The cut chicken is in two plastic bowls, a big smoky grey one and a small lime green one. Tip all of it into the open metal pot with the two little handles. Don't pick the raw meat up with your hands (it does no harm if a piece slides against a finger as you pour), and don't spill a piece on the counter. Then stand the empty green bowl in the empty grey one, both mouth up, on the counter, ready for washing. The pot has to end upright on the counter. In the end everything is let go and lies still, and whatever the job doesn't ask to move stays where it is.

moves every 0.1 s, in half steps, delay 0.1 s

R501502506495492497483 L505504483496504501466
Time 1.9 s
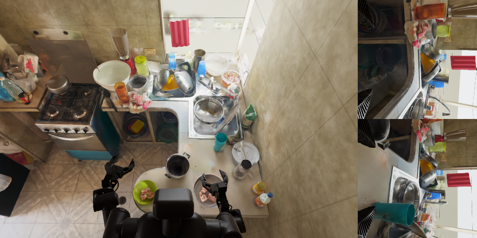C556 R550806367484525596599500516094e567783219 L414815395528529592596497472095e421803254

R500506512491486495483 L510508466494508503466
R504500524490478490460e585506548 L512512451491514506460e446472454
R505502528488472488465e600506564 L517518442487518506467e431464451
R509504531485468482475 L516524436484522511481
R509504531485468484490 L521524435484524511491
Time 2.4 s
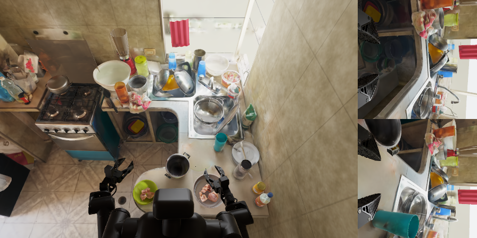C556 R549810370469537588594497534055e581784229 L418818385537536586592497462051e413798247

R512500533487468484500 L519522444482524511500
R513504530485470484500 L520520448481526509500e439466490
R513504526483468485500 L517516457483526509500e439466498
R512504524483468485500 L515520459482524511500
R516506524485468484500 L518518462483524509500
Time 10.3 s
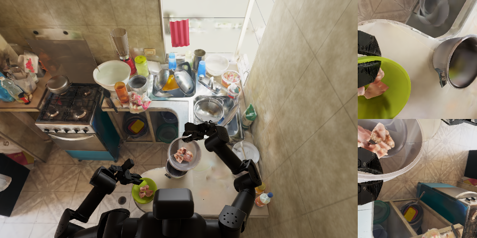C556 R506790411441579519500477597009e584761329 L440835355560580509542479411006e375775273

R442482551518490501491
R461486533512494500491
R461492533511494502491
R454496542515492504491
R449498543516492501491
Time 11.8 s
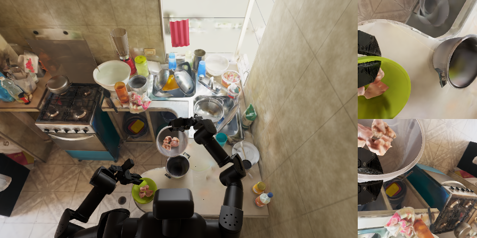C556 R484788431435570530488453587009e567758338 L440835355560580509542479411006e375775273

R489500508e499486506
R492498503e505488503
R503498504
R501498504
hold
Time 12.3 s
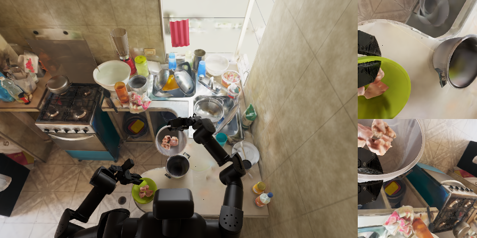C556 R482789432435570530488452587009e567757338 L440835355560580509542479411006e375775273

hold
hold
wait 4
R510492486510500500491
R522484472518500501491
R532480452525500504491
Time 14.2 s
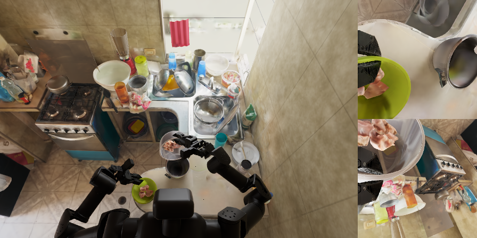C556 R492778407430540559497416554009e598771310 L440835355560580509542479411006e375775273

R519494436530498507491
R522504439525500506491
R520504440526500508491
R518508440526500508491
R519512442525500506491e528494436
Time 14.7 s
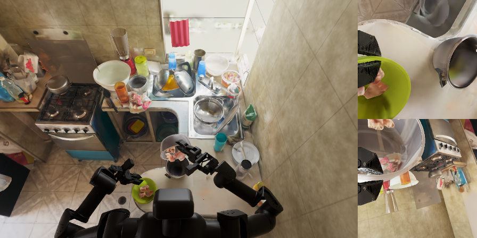C556 R496774394427517567504404529009e608771294 L440835355560580509542479411006e375775273

R517516444523500504491
R515520447521500506491
R514520449521498506491
R508520464513498502491
R509522472511500502491
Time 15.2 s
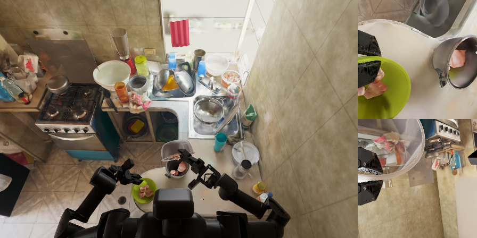C556 R499774382427497568510401506009e613769282 L440835355560580509542479411006e375775273

R509512472515500504491
R507520472511500502491
R507516481506500501491
R505514483506500501491
R506510485507500503491
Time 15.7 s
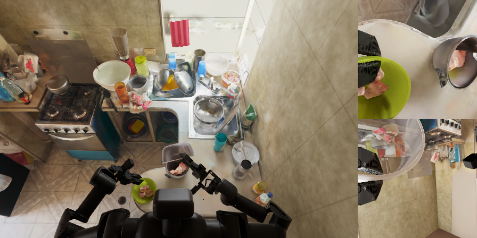C556 R501776377427487567513401495009e614768278 L440835355560580509542479411006e375775273

R503512483507500503491
R504512485506500501491
R504512485506500501491
R504510487
R503508491
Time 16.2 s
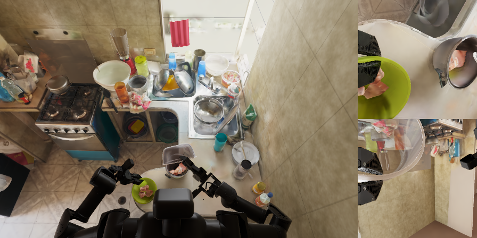C556 R502777373427481566515402488009e614768277 L440835355560580509542479411006e375775273

R502504498
hold
hold
R500496502494500499491
R503490504485502496491
R505482505477502494491
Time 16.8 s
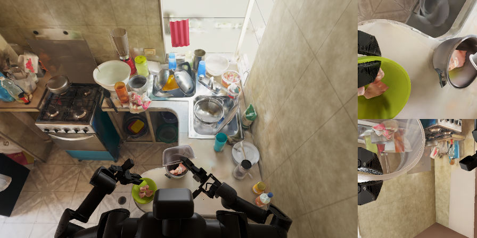C556 R502778373427484567514401492009e615767276 L440835355560580509542479411006e375775273

R503480504470502491491
R505482505468500489491
R503480506468500491491
R506488509468502489491
R505494505468502489491
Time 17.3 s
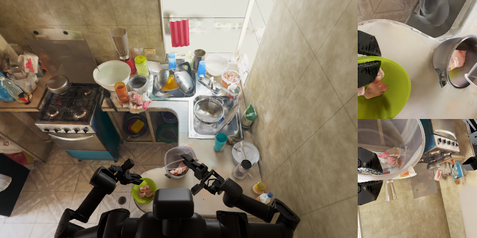C556 R504776375429511569507403523009e619759278 L440835355560580509542479411006e375775273

R507498507468502491491
R505500507468502491491
R505502507468502491491
R503500506468500491491
R505504505468502491491
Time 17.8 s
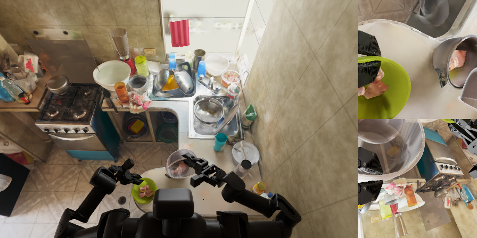C556 R506780375432540562498415553009e618758284 L440835355560580509542479411006e375775273

R507504505470502493491e478528538
R504510501468502493491
R507516503466502492491
R506524499466502492491 L511486514502502500494
R508530499468502491491 L523472529506504501494
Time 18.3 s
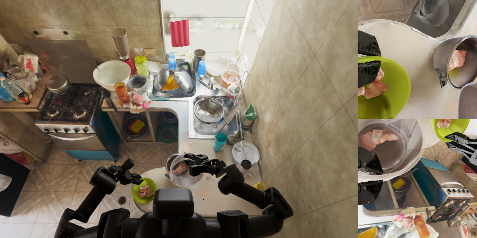C556 R508786374438564546493437577009e613763293 L440834356560580509541479411006e375775274

R507534495470502493491 L533458541508506501494
R507534495473502495491 L538452546510506500494
R507530493477500494491 L536454545510504500494
R507532493479500494491 L538454542510506500494
R507536491477502494491 L542452546511506502494
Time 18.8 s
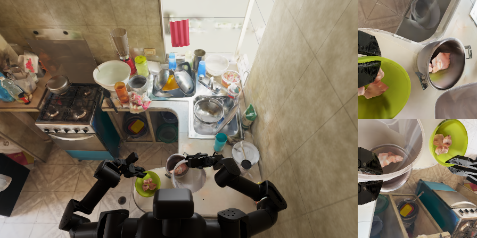C556 R511795372443577529491459591009e609764302 L447825365559580512538485409006e377775285

R508540488475502494491 L543448548513506502494
R508538486475500494491 L545448549512508500494
R511540484475500494491 L545450547512508500494
R509542484477502494491 L543452549513506502494
R511544482476502492491 L545456549514508502494
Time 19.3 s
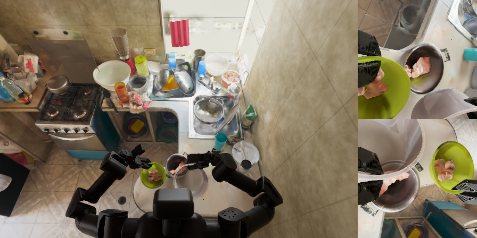C556 R514805369448585512490480598009e606764306 L456814376558580516534494406006e381775298

R511546480474500492491 L547460551514510502494
R513546482475502494491 L547464549513508502494
R513548480475502494491 L550470552514508502494
R512550476474502492491 L552474554517510503494
R512550474474502492491 L552478554517510503494
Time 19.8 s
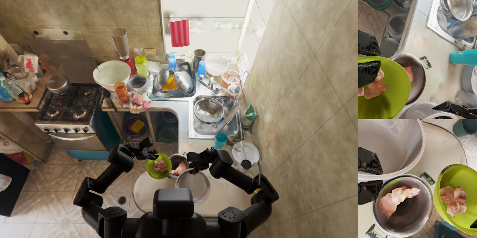C556 R517817363454588494491502600008e603765309 L467806389558579522527507404006e388773311

R512550476477500494492 L552480554519510503494
R514552475477500496492 L552484554519510503494
R512552476477502496492 L553486552517510503494
R508548478481502495492 L554486554519512503494
R505544481487500496491 L556486553521512503494
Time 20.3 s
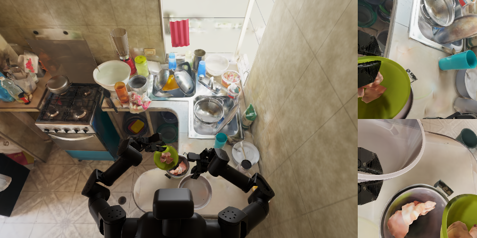C556 R520829358458588477493522597008e600767311 L480802402558576529518523404006e396772321

R506542485489500498491 L553488552519510503494
R504536489492500499492 L557488551521512505494
R501528492 L553490550521512505494
R499524494 L545492539517510503494
R501520494 L531494529513506502494
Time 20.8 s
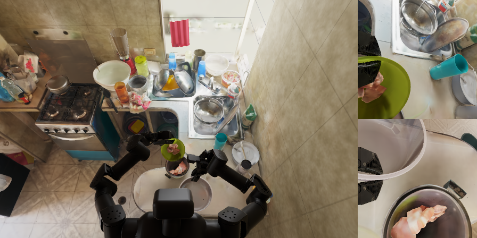C556 R521837356459587473493527596009e599769311 L492800415558573536507540408006e404771327

R501512494 L528496524511506502494
R501506494 L526498520511506502494
R501504496 L523498518508506501494
R501504496 L519498515506504501494
R501504496 L515496514506502501494
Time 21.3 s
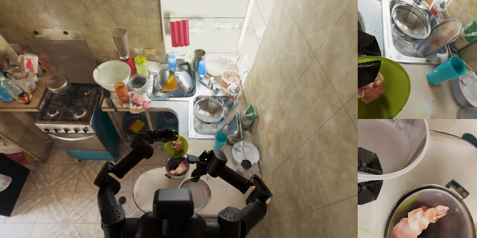C556 R521839356459587472494527596008e598770311 L498799420559571539502547412006e408770330

R501504496 L516496511506502499494
R500504498 L516498511506504499494
R500502498 L516498511506504501494
L512498510
L509496505
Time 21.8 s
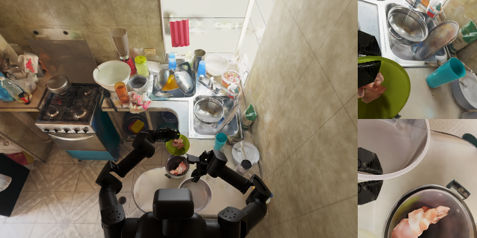C556 R521839356459587472494528596008e598770311 L501799423560569541500551414006e410770331

L505496503
L504496501
L504498501
L504498499
L504498499
L504498499
L504498499
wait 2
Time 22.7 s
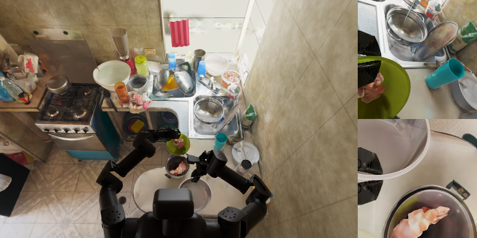C556 R521839356459587472493528596008e598770311 L501799423560569541500551414006e410770331

hold
R500500500500500500526 L500496488510500500494
R500500500500500500526 L500490476518500499494
R500498502500500500522 L497490456526502498494
R501496504502500500509 L493486448532502499494
R503490508 L495488436536502498494
R508484509 L496490432538502498494
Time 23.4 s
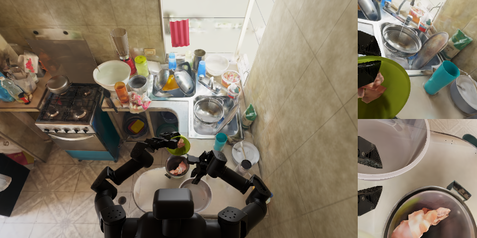C556 R521839355459587472493528596032e598770311 L501794416561556556500570429006e403775322

R512476510 L496498430534502498494
R514472510 L496498432534502498494
R516468513 L498498440532500499494
R519464515 L498502441531500501494
R519460519 L499502447528502499494
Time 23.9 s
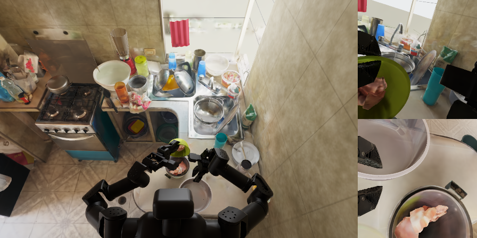C556 R524834357459587471493528596033e600768311 L500789402561533572502590457006e392781307

R522460521502502502500 L499506449526502500494
R525464528505504503509 L496508454526500500494
R528468532505506505509 L498510454526500500494
R529472538505508507524 L499514456527502502494
R531474541508508509520 L499518456527502502495
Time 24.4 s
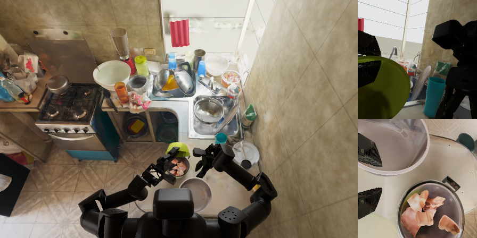C556 R529825363456586475495526597042e603764311 L500787391562510578504599484006e387783297

R521486527505506505515 L496520474514500502495
R520492523505506505506 L498524476510500500494
R517492526505504507500 L496510476518500499494
R521492529505506505500 L498520474514500502495
R516494522505506505500 L495520483511500502494
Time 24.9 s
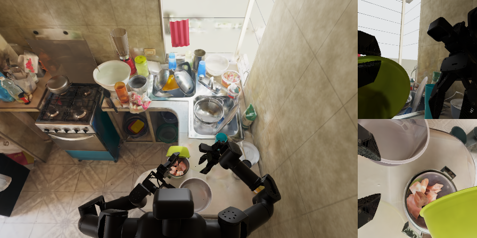C556 R534822370450584481498520598059e605763309 L500788384562495578505600502006e386784291

R513494518505504505500 L496514489506500501495
R513496516503504504500 L497512492506500501494
R511496514503504504500 L497510492506498501494
R510496512 L499512492504498501494
R512496512503504504500 L500510490504500501494
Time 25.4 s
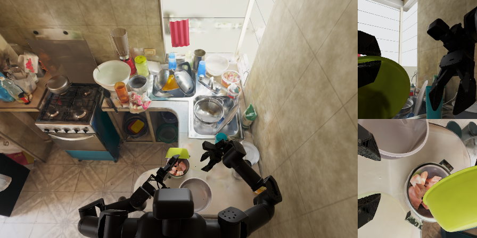C556 R536820374446583485500517599059e606762308 L500789381562490578505599510006e386785289

R510496512 L499508492504500501494
R508498509 L497508496
R503500504 L498508498
L498506500
L498506500
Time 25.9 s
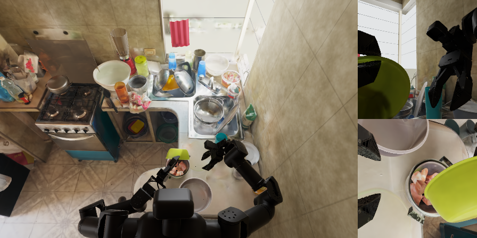C556 R537820376445582487501516599059e607762307 L500790380562488577505599512006e387785288

L498506500
L498504500
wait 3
L504500499492502503494
L510500496485504505494
L517488491479504506494
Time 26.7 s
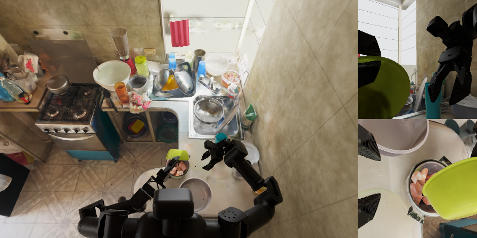C556 R537820376445582487501516599059e607762307 L500792379563493578502600507006e386785289

L521484490473506507494
L522482488470506505494
L523480490469506507494
L526484487467508508494
L528480487469508507494
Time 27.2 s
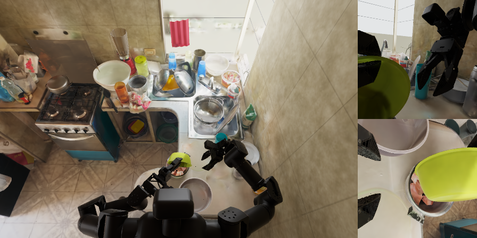C556 R537820376445582487501516599059e607762307 L505793376566520573494597478006e387784293

L528486487469506507494
L530486485468506505494
L530490485468508505494
L530490485469508507494
L530492485469506507494
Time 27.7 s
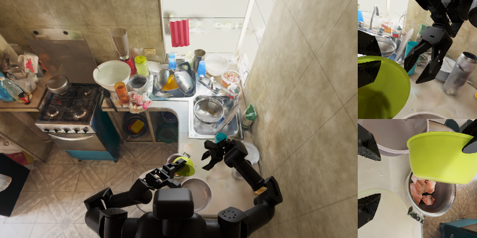C556 R537820376445582487501516599059e607762307 L511794372567547557484585449006e394785302

L532494484469506507494
L530500483469506507494
L530500483469506507494
L529504479467508508494
L531504479467508510494
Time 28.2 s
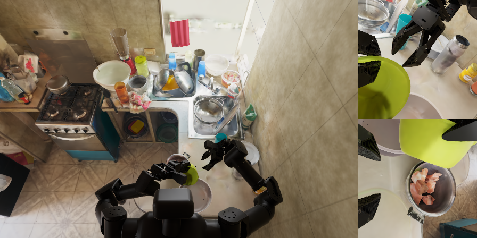C556 R537820376445582487501516599059e607762307 L517797365565568535474563427006e406785315

L529506477467506510494
L532508472467506508494
L531512468467506508494
L531514468467506510494
L530516464467508510494
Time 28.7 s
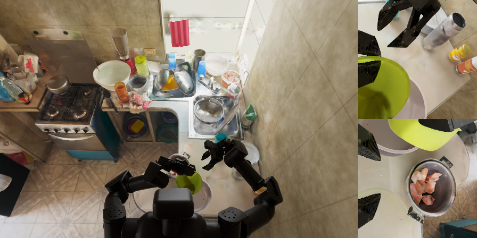C556 R537820376445582487501516599059e607762307 L524801358559580508465535413006e419783324

L530518462465508510494
L526518463469506509494
L523514470475504506494e524476524
L518512473481504505494e512474524
L509506490490502504494
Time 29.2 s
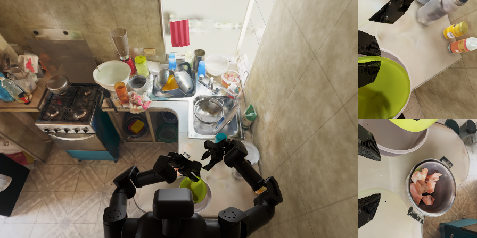C556 R537820376445582487501516599059e607762307 L530806348553583482459507409006e429780329

L510506488492504503494
L510506486490504502494
L509504484490504502494
L508504486490502502494e502482514
L510506486490502502494e503480516
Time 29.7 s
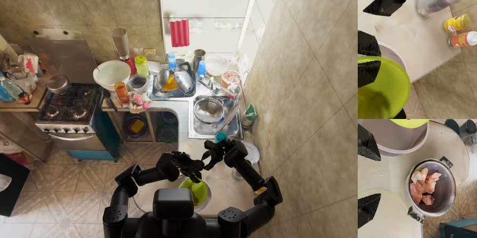C556 R537820376445582487501516599059e607762307 L532808345551582474457498410006e431778331

L505506495494500503494
L505504491494502503494
L505500491
L504498497
L502498498
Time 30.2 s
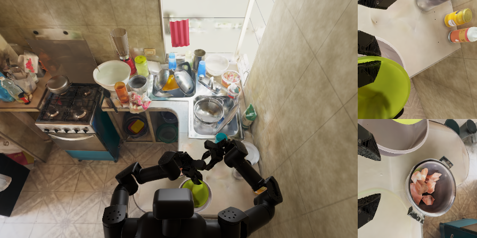C556 R537820376445582487501516599059e607762307 L533810343549582470456493410006e432776333

L501496496
L501496496
L502496498
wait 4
L500524500
L502548500
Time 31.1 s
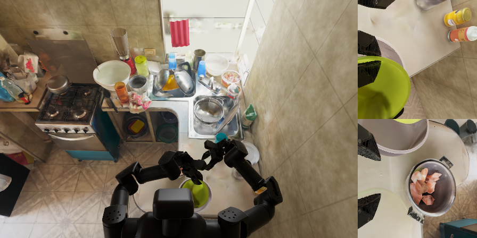C556 R537820376445582487501516599059e607762307 L533809343549582470456494411006e432776332

L498572498500498502494
L496576499
L496568499
L494558501500498500494
L494550501e486508490
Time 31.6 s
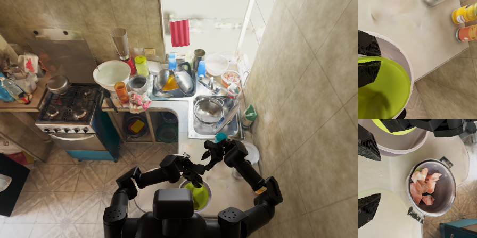C556 R537820376445582487501516599059e607762307 L534824343549582471455495411006e430781328

L494544499e489504496
L494534503
L496526503
L496524501
L496522503
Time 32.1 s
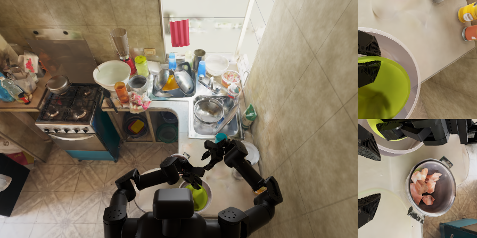C556 R537820376445582487501516599059e607762307 L534831342550582471455495411006e429783326

L496520503
L496520503
L496520503
L494518503e494496503
L494512501e493494505
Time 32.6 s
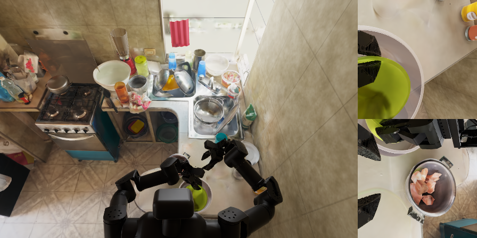C556 R537820376445582487501516599059e607762307 L534835342550582470455495411006e429784325

L493508505
L495508505
L494508503
L494508503
L494506503
L496504501
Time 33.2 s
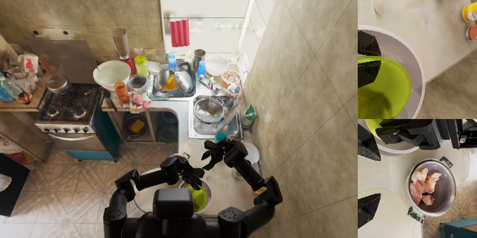C556 R537820376445582487501516599059e607762307 L534836343550582471456495410006e428783326

L498504500
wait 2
L500502500500500500514
L500502500500500500513
L500500498500500500511
L502496500500500500505
